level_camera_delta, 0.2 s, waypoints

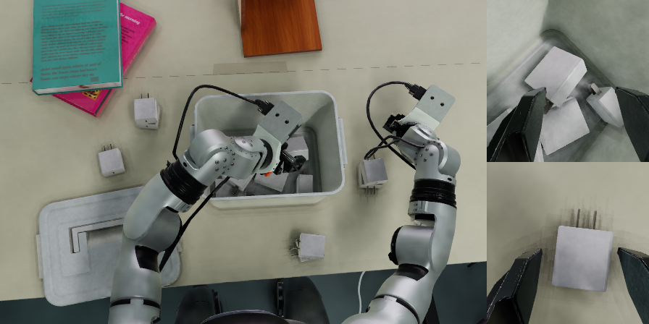R 324 895 325, 31 85 42, 80 1 -60, 59. L 81 824 256, 54 79 29, 70 -23 -68, 55. Camera 918, 0 96 28, 100 0 0

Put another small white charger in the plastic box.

R502512500499501500469 L474475507503497497501
